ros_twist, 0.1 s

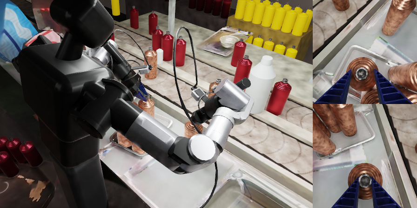R 388 -255 146, 10 63 -77, 99 -16 0, 24. L 351 10 151, 42 -50 -76, -76 -65 1, 47. Camera -305 -714 873, 56 56 -62, 71 -70 1

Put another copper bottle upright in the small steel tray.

right_twist: {linear: {x: -0.004, y: 0.019, z: 0.116}, angular: {x: 0.00, y: 0.00, z: 0.00}}
right_gripper: {position: 0.000}
left_twist: {linear: {x: 0.042, y: 0.041, z: 0.087}, angular: {x: 0.07, y: 0.02, z: 0.22}}
left_gripper: {position: 0.048}
